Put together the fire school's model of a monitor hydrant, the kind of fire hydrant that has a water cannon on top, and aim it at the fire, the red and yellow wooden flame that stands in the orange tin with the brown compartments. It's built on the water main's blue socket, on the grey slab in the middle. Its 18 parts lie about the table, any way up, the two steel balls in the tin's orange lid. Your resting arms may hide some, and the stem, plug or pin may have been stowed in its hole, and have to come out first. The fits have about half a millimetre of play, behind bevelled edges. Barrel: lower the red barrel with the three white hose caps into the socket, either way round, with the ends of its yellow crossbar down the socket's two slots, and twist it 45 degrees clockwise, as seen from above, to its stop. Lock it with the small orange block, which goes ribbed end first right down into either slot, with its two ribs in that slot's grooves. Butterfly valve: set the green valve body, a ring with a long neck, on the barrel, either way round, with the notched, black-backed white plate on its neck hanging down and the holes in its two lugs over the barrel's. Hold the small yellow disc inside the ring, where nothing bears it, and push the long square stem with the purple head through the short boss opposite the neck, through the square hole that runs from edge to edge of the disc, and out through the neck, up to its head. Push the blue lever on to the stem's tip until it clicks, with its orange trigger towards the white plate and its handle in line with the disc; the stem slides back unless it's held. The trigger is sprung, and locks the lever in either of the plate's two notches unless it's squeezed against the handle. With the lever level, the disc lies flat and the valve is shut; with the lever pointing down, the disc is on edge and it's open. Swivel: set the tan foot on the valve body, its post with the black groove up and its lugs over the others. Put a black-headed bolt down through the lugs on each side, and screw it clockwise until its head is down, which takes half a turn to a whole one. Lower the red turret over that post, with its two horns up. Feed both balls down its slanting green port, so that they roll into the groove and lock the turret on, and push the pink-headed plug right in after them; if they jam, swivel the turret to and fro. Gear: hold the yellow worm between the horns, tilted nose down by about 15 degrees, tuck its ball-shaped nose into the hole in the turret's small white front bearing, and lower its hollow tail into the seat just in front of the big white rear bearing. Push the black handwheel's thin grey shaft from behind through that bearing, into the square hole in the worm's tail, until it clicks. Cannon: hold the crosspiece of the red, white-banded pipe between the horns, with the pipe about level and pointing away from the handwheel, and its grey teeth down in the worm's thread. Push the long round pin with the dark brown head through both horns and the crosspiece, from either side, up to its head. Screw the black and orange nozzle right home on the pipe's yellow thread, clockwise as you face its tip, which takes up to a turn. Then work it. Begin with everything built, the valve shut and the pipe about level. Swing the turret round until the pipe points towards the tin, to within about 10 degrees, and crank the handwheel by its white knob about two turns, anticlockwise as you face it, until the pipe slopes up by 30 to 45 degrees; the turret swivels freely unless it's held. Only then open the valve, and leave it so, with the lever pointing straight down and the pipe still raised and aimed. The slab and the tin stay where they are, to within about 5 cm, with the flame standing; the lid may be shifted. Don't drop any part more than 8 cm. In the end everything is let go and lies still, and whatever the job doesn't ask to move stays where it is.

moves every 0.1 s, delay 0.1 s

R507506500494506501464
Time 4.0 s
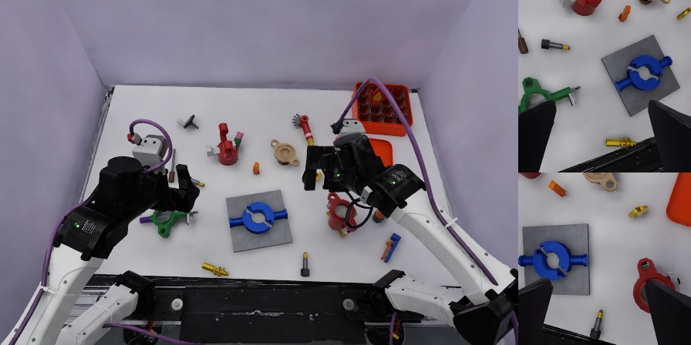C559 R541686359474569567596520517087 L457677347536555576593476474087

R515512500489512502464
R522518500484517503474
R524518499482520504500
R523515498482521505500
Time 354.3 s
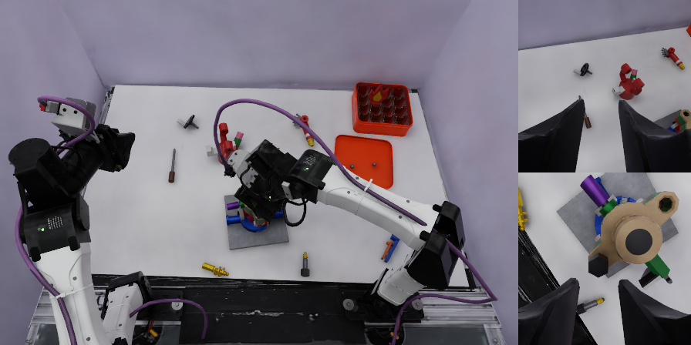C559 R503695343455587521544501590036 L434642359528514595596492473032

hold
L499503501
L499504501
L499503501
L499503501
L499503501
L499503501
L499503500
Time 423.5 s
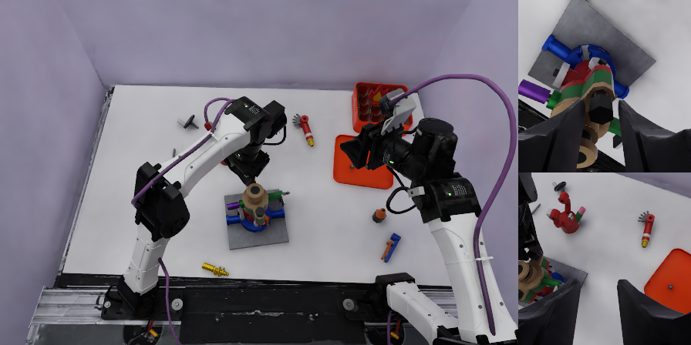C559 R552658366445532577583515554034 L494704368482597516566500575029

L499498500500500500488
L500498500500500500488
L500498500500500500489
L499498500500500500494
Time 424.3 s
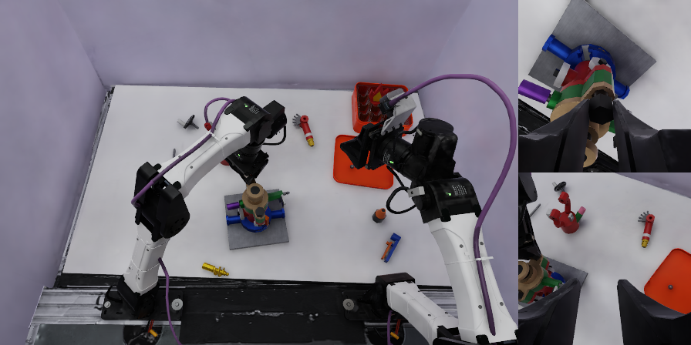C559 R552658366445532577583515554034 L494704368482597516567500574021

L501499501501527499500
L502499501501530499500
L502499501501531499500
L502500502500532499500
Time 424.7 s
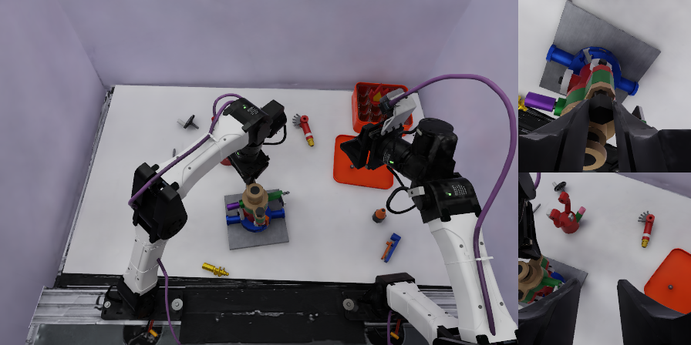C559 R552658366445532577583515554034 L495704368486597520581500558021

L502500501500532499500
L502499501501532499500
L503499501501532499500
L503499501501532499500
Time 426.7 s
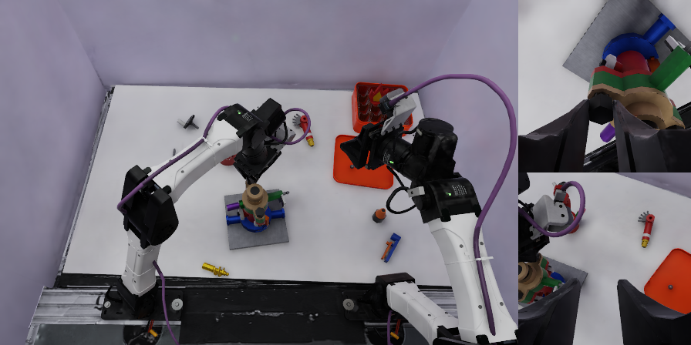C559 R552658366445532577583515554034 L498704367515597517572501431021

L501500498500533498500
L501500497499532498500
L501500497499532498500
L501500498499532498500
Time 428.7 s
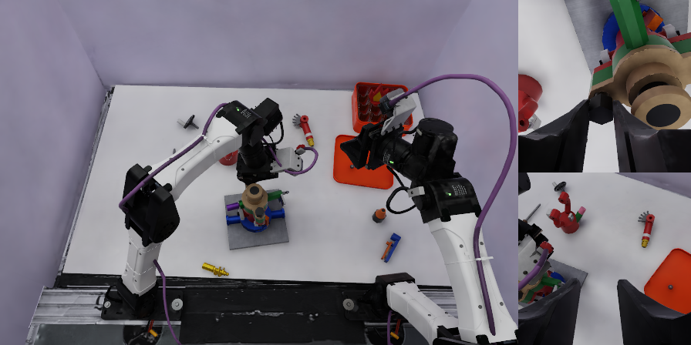C559 R552658366445532577583515554034 L498704365524597498493500400021

L503501500
L502501500
L502500500
hold
L501500499500500500514
L501501499500500500506
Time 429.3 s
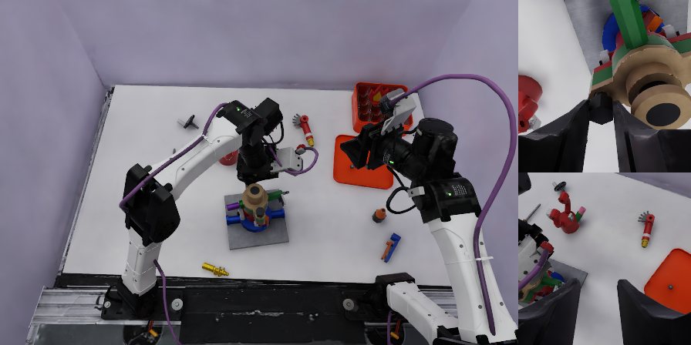C559 R552658366445532577583515554034 L498704365524597498493499400021

hold
hold
hold
hold
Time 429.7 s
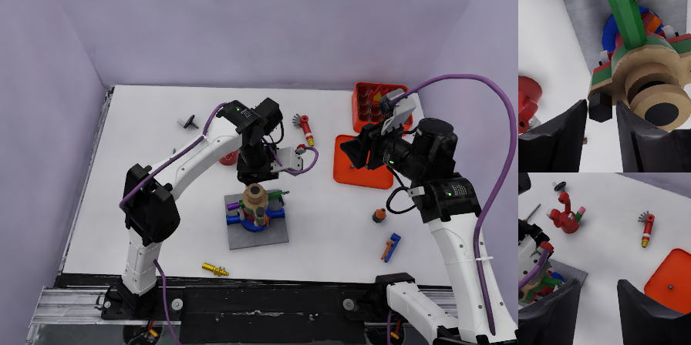C559 R552658366445532577583515554034 L498704364525597498493499400027

hold
L496494498499500501500
L493488497498500502500
L497481499499500499500
L502477502500501495500
L500481503500501490500
L497484504499500487500
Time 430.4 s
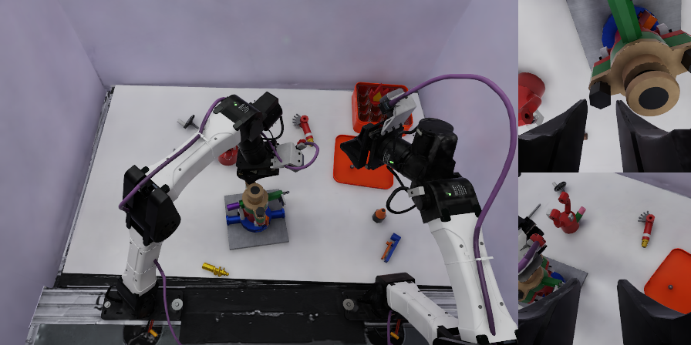C559 R552658366445532577583515554034 L499699364527596498493500400027

L494487504500500484500
L494483504503500481500
L497483501504501482500
L500484501505502485500
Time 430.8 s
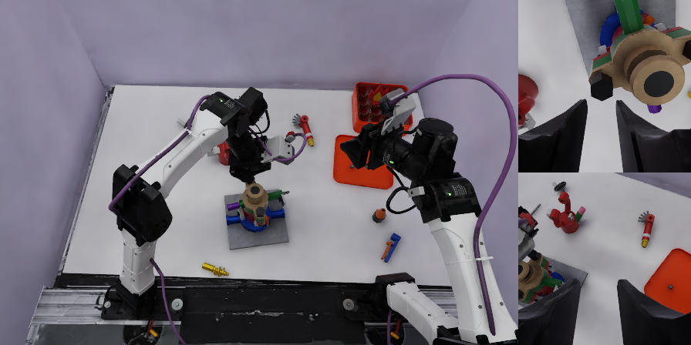C559 R552658366445532577583515554034 L496699365535594494497495400027

L501490500504502488500
L500496499503502491500
L498497499503501493500
L499493501504501494500
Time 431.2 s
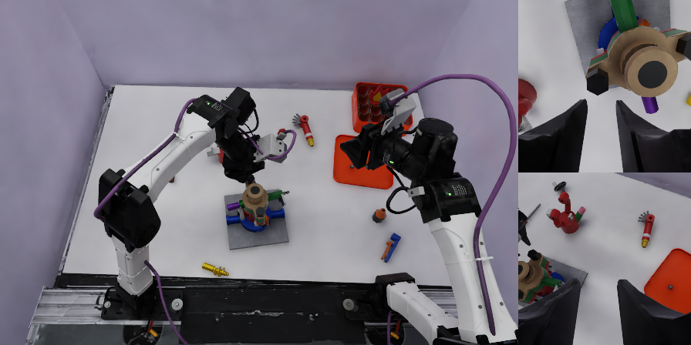C559 R552658366445532577583515554034 L494698364544590495498495400027

L501489502505502494500
L502489502505502495500
L501490502505502495500
L500490502504502496500
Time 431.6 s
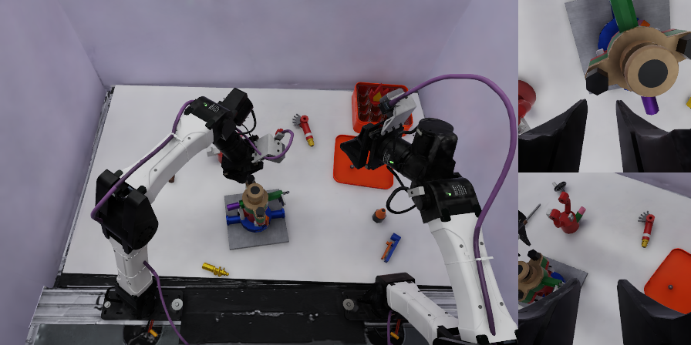C559 R552658366445532577583515554034 L494698364546589495498495400027

L500490501504502496500
L500490501504501497500
L501494501503501498500
L501498500
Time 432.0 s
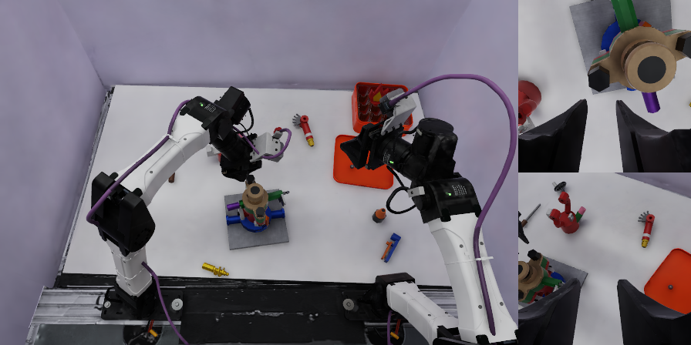C559 R552658366445532577583515554034 L494696364548587497497499400027

L501502500
L500504500
L500504500
L500503500
L500503500
L500503500
L500503500
L500503500
L500503500
L505508503500502500500
L509513505500503499500
L509513506500503499500
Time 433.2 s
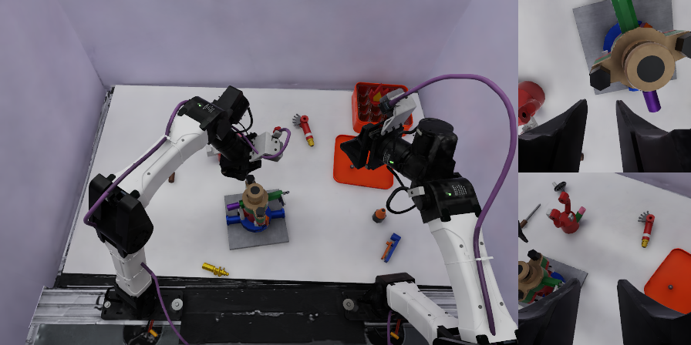C559 R552658366445532577583515554034 L494696365549587498496500400027

L509515504
L509512502
L509511500
L509509499
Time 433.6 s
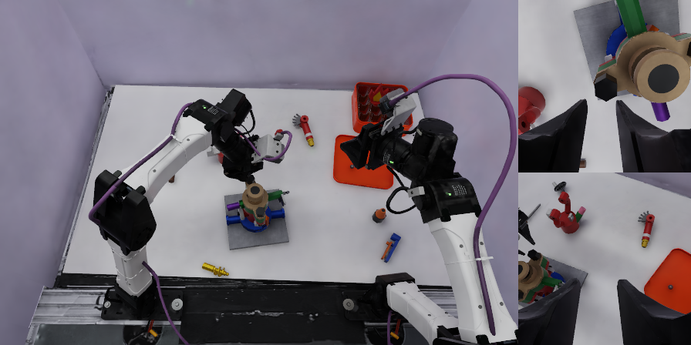C559 R552658366445532577583515554034 L495700366549587497495500400027

L509509498500502500500
L508509497
L509510497499502500500
L507510497
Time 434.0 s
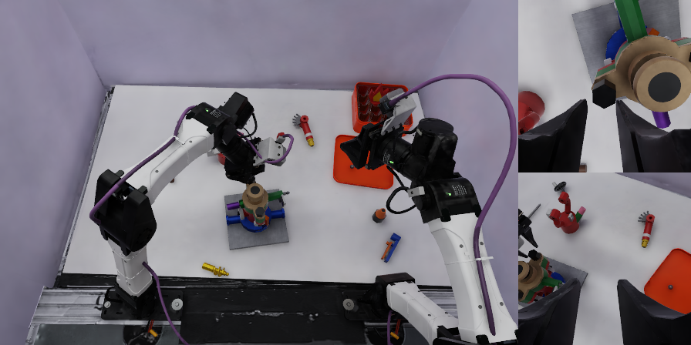C559 R552658366445532577583515554034 L496702365549587497494500400027

L506507498
L504505499
L504503498
L504503498
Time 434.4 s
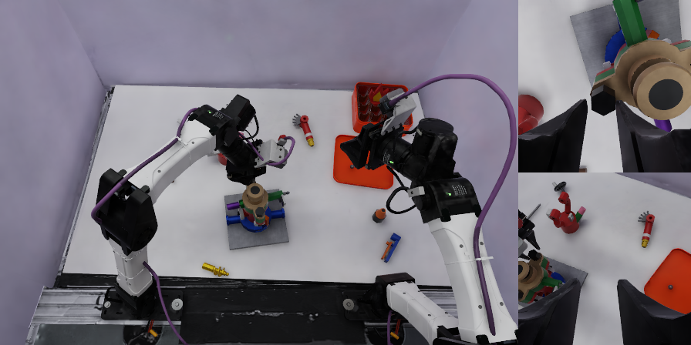C559 R552658366445532577583515554034 L497703365549587496493500400027

L504503498
L503503498
L503502499
L501501499
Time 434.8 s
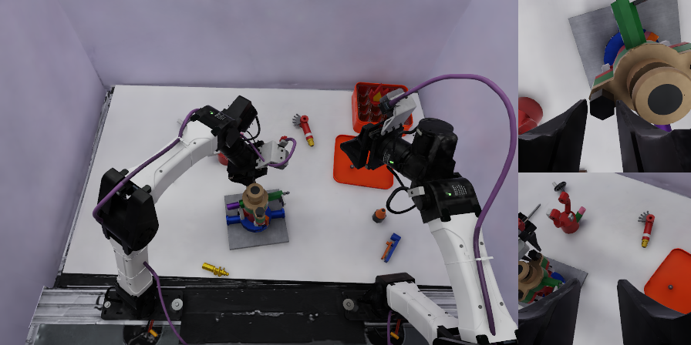C559 R552658366445532577583515554034 L498704365549587496492500400027

hold
hold
L500499500500499500494
L500499500500499501494
L500499500500500501488
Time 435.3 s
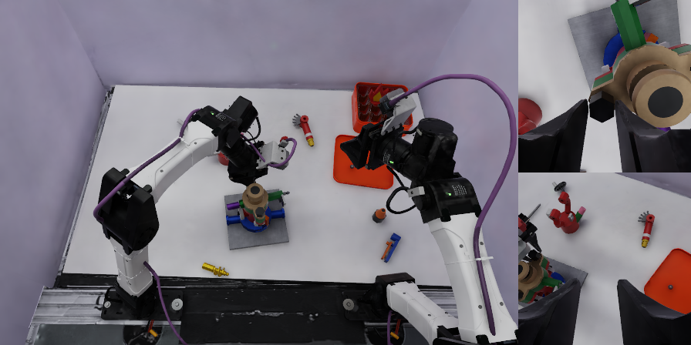C559 R552658366445532577583515554034 L498704365549587495493499400023

L500499500500500500489
L499499501500500500489
L499499501500500500494
L499499501500500500494
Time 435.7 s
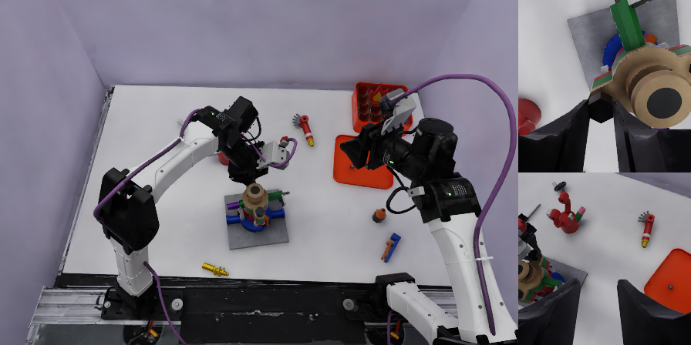C559 R552658366445532577583515554034 L498704365549587495493499400021

L499499500500507501494
L499499499501515501504
L499500498501522501500
L498500497501526500500
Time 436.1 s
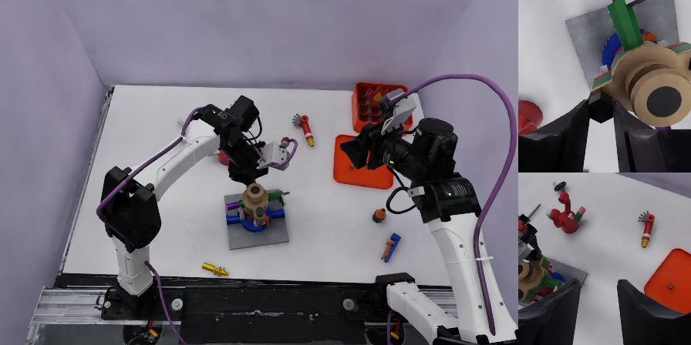C559 R552658366445532577583515554034 L498704365548587492487498401021

L497500497501528500500
L496500496500529500500
L495500495500529500500
L494500494500530500500
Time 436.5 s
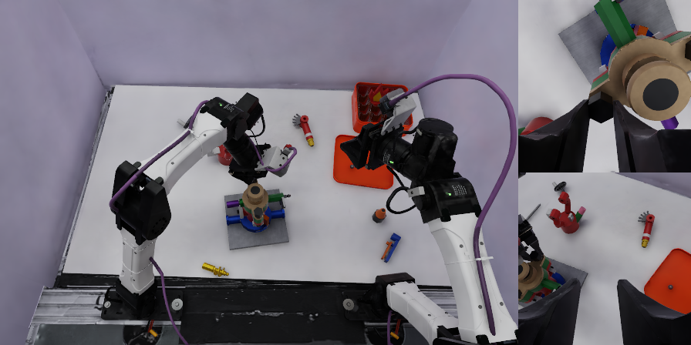C559 R552658366445532577583515554034 L499704364545587481464499407021

L493500494500530500500
L493500495500530500500
L493500496500523500500
L493500497500515499500
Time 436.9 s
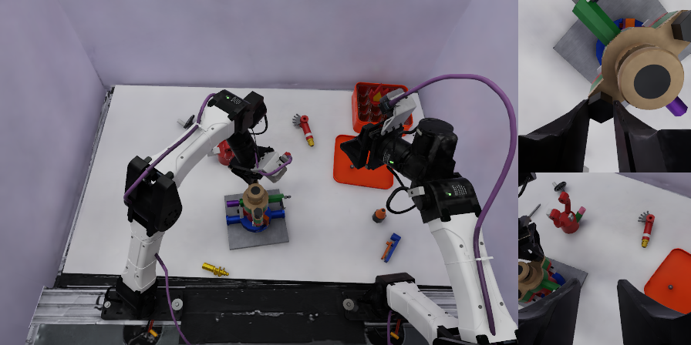C559 R552658366445532577583515554034 L499704364539587471442499419021

L494500497500509499500
L495500498500506500500
L495500498499504500500
L495500498499503500500
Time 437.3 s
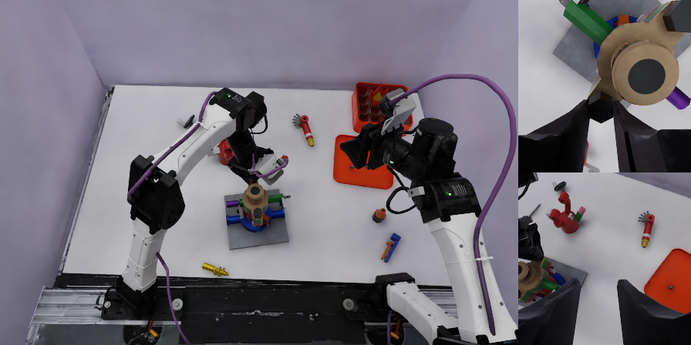C559 R552658366445532577583515554034 L499704364537587468435500424021

L495500498
L496500498
L496500498
L497500498
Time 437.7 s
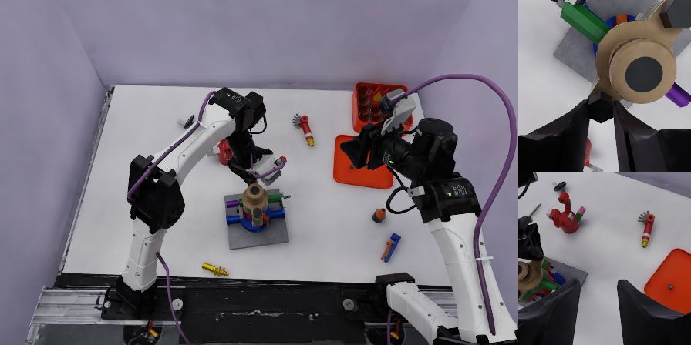C559 R552658366445532577583515554034 L499704363537587467433501426021

L497500498
L497500498
L497500498
L497500498
L497500498
L498500498
L498500498
hold
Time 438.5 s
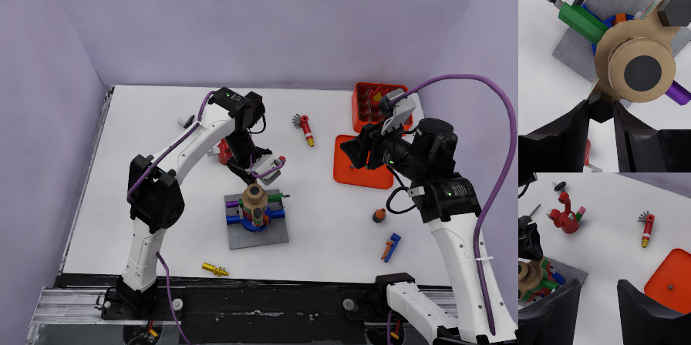C559 R552658366445532577583515554034 L498704363537587467433501426021

L499500498
hold
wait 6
L499500499500500501514
L499500499500500501511
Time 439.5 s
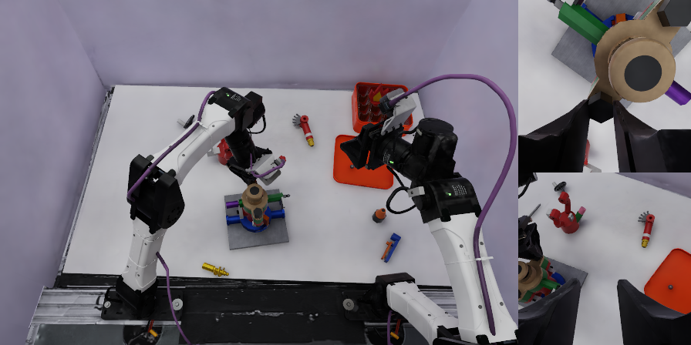C559 R552658366445532577583515554034 L498704363537587467433500426021

L499500499500501501509
L501500503
L501500503
L501500503
L501492505505501497500
L501484507508501495500
L500477504510501494500
L500471500511501492500
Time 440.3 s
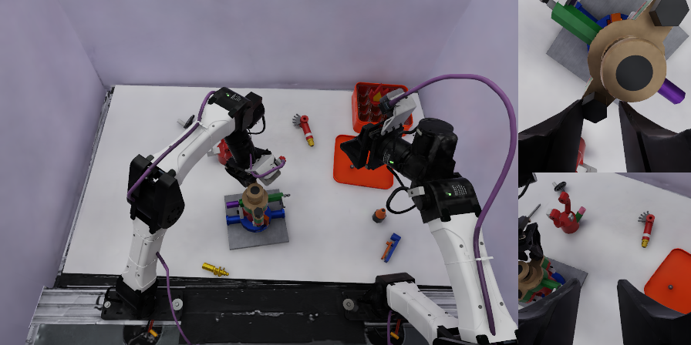C559 R552658366445532577583515554034 L497704363536587466434498425032

L500466492510500493500
L501464485508498494500
L500468480504491499504
L499473478500485503500
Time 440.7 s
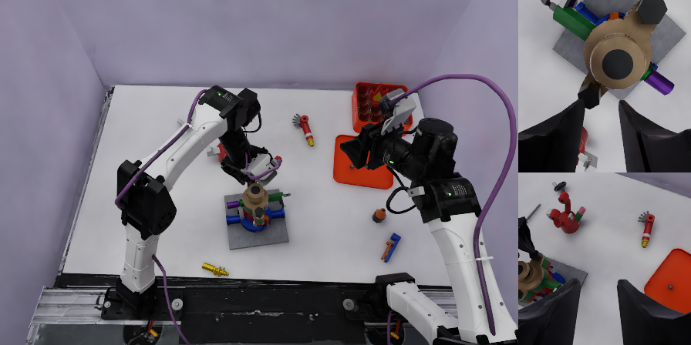C559 R552658366445532577583515554034 L495697360538588471435504424032

L501481482498479506500
L501487487497476508500
L500490492497473508500
L499490494498473508500
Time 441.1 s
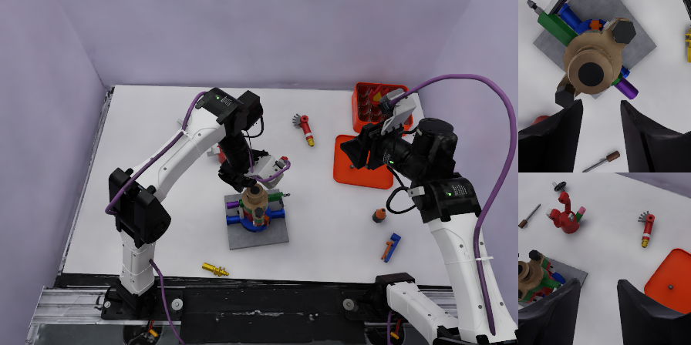C559 R552658366445532577583515554034 L494693354535589472446495416035

L500489497499472507500
L500489497500472506500
L502489499501472505500
L502488500501472505500
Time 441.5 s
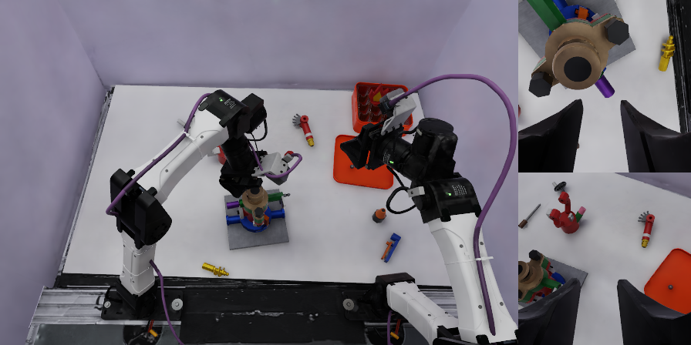C559 R552658366445532577583515554034 L492693351530592474470483406035

L503490501502475504500
L504491503503477503500
L505491504503480502500
L506491504504481501500
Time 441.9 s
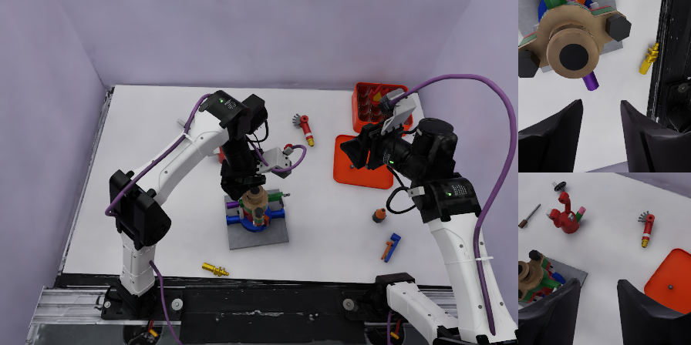C559 R552658366445532577583515554034 L490693349525594477498477403035

L506491505504480501500
L507491505504479501500
L507491506504478501500
L508491506505478501500
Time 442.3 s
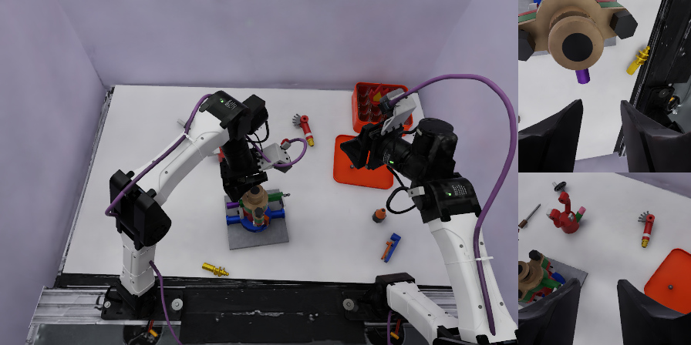C559 R552658366445532577583515554034 L489693348522595479518475405035

L508491507505478501500
L508492508505479501500
L508492509506479500500
L509492509506479500500
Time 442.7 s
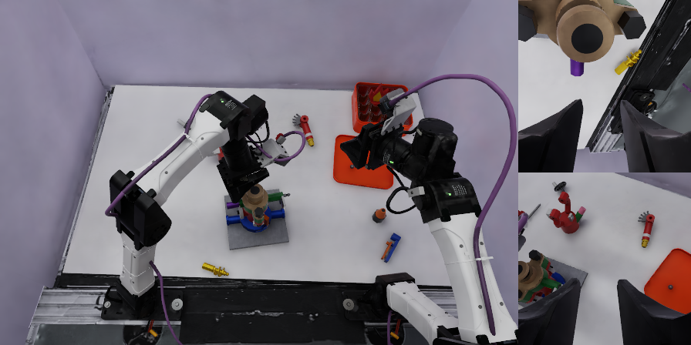C559 R552658366445532577583515554034 L489693348520596481537475410035

L509493510506479500500
L509493510506479500500
L509493511506479500500
L509493512506478500500
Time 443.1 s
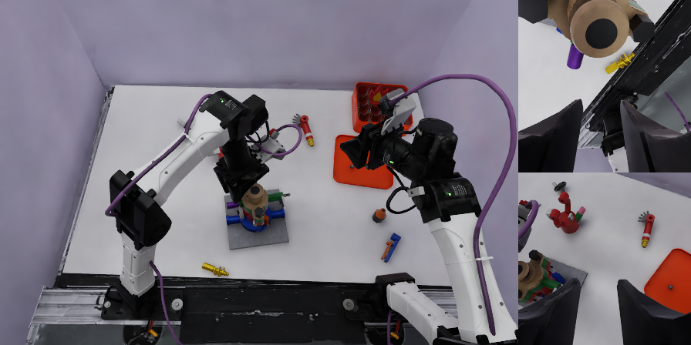C559 R552658366445532577583515554034 L488692347516597484557477421035

L509494513506478500500
L508495513506477500500
L508496514506477500500
L508496514506476500500
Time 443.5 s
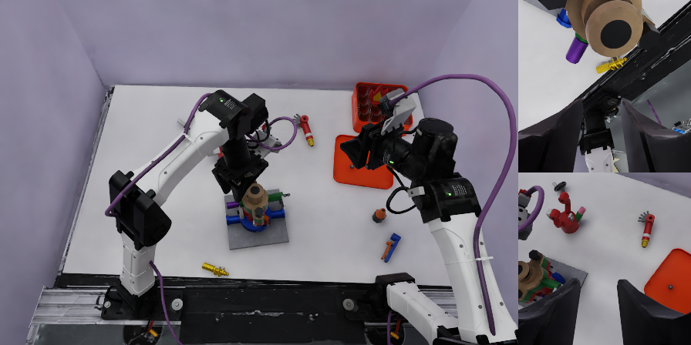C559 R552658366445532577583515554034 L488692348514598487572481434035

L508497515507475500500
L508497517507473501500
L508497518507475500500
L507497519507477499500
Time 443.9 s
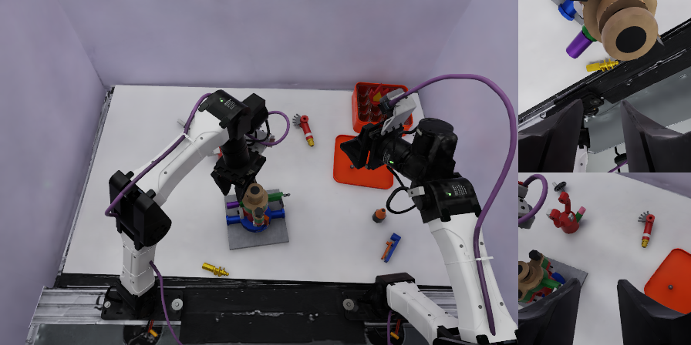C559 R552658366445532577583515554034 L488692348511599490586485451035

L507497520508476499500
L507497522508473500500
L508497523509471500500
L509497524509470500500
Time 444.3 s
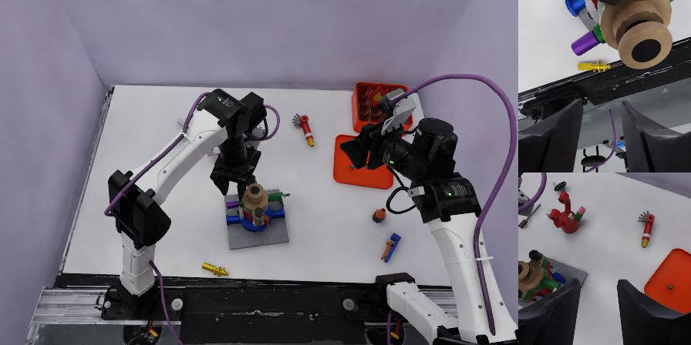C559 R552658366445532577583515554034 L488692349508599493595490471035

L508498524509469500500
L509498525509469499500
L508499526509468499500
L509499528510468499500
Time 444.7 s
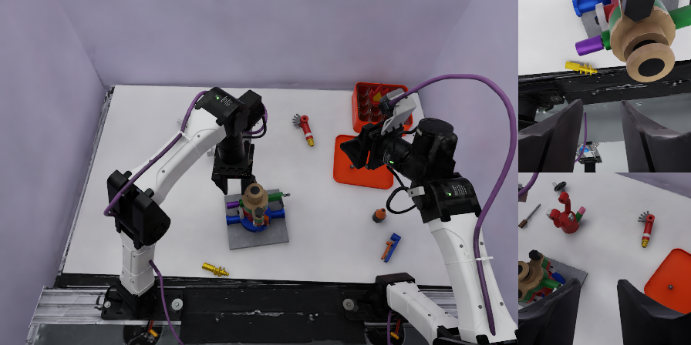C559 R552658366445532577583515554034 L488692352505600497600495498035

L509499529510468499500
L510499530511468499500
L510500531511468499500
L510501532511468499500
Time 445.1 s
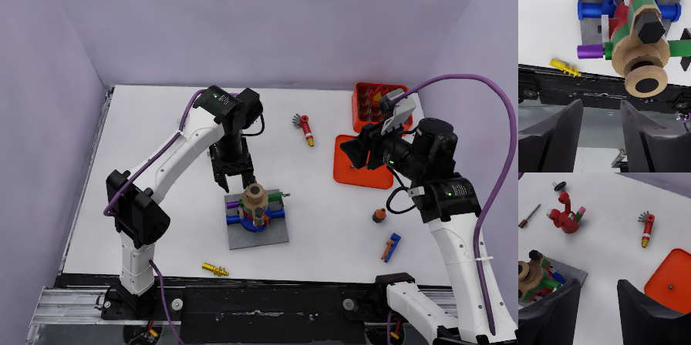C559 R552658366445532577583515554034 L488692354502600501597498526035

L511502533512468498500
L511502534512468498500
L512503535513468497500
L514504536513469497500
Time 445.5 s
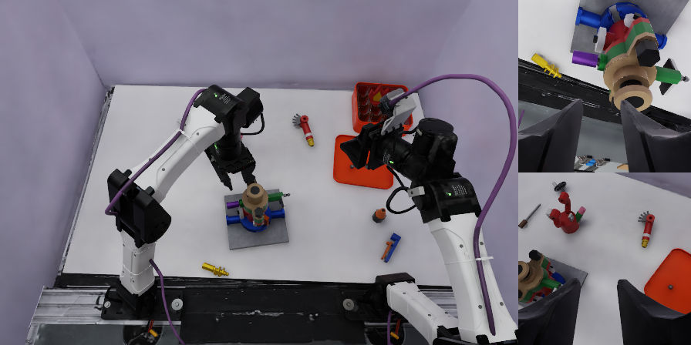C559 R552658366445532577583515554034 L488692357499600503588500548035

L513503533513476497500
L514505530511483497500
L516505528511489497500
L517505526510492496500
